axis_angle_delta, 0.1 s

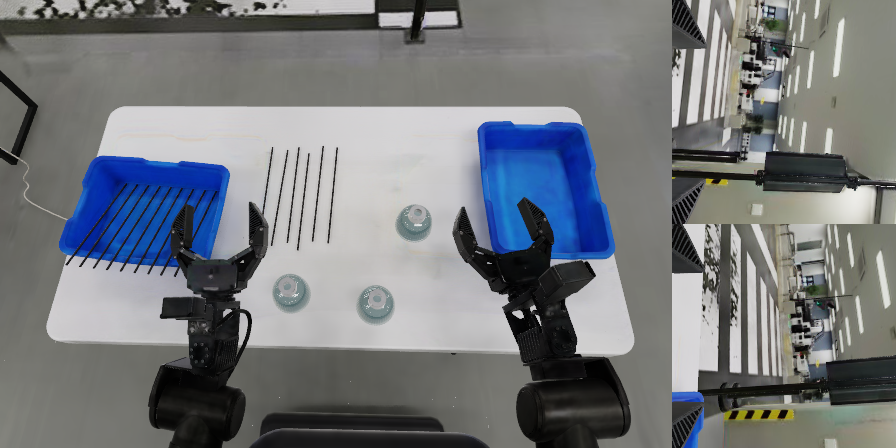R 472 -230 221, 98 21 -3, 21 -98 -8, 103. L 455 215 261, 97 2 24, 0 -100 10, 103. Camera 151 -1 856, 39 4 -92, 3 -100 -3

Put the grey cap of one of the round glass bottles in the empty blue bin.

right position: 0.1 0.3 -0.4; rotation: -0.20 0.98 -0.01 1.4
left position: 0.0 -0.7 -0.4; rotation: 0.40 0.57 -0.72 1.9
